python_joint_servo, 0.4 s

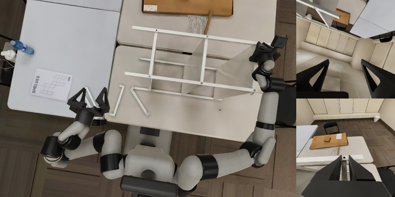R joints -47 63 -20 -88 77 37 6, 623 -426 526, 89 -3 -46, -4 -100 -1, 19. L joints 23 68 118 -141 23 -47 -87, 278 250 673, 93 -2 -37, -12 94 -33, 89. Camera 227 38 1309, 8 2 -100, 15 -99 0
right.servo_j([-0.812, 1.102, -0.352, -1.528, 1.340, 0.654, 0.108])
right.gripper.move(0.019)
left.servo_j([0.395, 1.180, 2.058, -2.461, 0.406, -0.819, -1.514])
left.gripper.move(0.089)

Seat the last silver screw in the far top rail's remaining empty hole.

right.servo_j([-0.862, 1.150, -0.339, -1.556, 1.394, 0.724, 0.114])
right.gripper.move(0.030)
